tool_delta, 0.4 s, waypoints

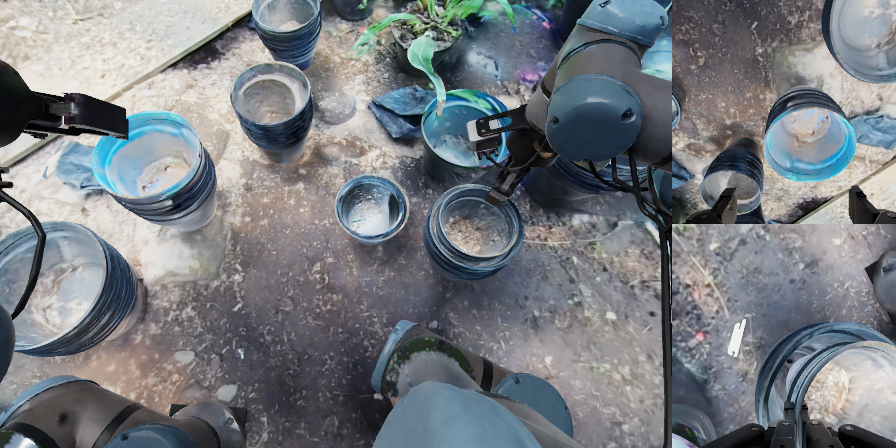R 259 588 293, -13 97 -19, -56 -22 -80, 5. L -292 347 263, 1 90 44, -100 -1 4, 87. Camera 789, -2 92 38, 100 2 0

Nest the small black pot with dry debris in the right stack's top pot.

R500499504499500500515
